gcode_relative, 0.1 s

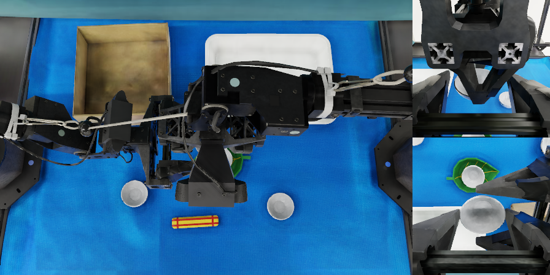R -4 -2 217, 0 0 -100, 0 100 0, 55. L -3 3 215, 0 -100 1, -100 0 0, 69. Camera -167 5 798, 28 0 -96, 2 -100 0

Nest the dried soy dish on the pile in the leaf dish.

T1 G91 G1 X0.0 Y0.0 Z0.0 A0.0 B0.0 C0.0 S13.8
T2 G91 G1 X0.1 Y14.7 Z0.0 A1.5 B-0.6 C-0.3 S70.2
